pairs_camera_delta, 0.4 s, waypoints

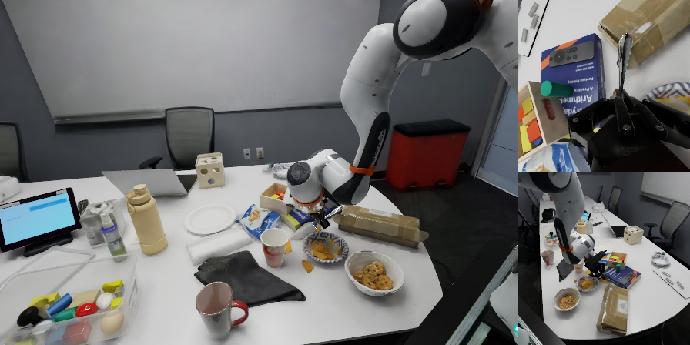R 231 179 938, 37 52 77, 41 66 -63, 7. Camera 630, -7 -90 -42

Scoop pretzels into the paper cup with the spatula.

position x=-7 y=+4 z=-3 rotation rx=-0.1 ry=+0.1 rz=+0.7 grip=-6
